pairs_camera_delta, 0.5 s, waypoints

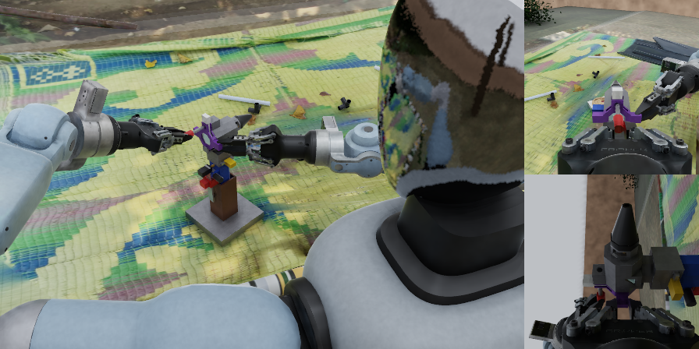R -82 -60 1012, -100 -2 1, -1 76 65, 16. L -150 -78 978, 63 -6 77, 70 47 -53, 14. Camera 883, 0 -75 -66

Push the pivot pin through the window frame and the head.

R: position x=+0 y=+0 z=+0 grip=-16 | L: position x=+2 y=+0 z=+3 rotation rx=+0.2 ry=+1.0 rz=-0.2 grip=-14
